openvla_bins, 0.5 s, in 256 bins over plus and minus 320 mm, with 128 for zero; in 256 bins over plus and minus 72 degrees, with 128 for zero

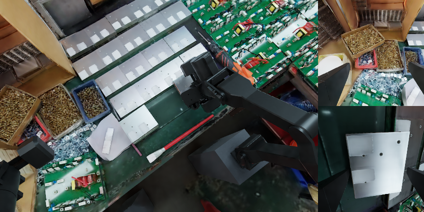R 126 -80 743, -22 -16 96, -51 -82 -26, 86. L -340 107 465, -43 -41 80, 82 -55 16, 86. Camera 747, 0 -27 -96

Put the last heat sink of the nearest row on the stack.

127 126 129 125 130 129 255 128 128 128 128 128 128 255
